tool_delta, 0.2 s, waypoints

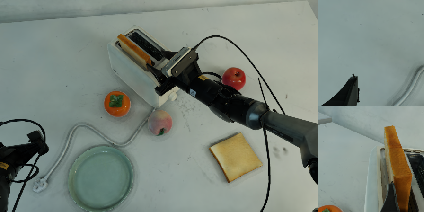R -3 561 419, -70 20 69, 69 -10 72, 49. L -329 582 190, -23 72 65, 89 -12 45, 100. Camera 767, 0 89 45, 100 0 0

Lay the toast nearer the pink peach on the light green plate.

R498495525501501500499
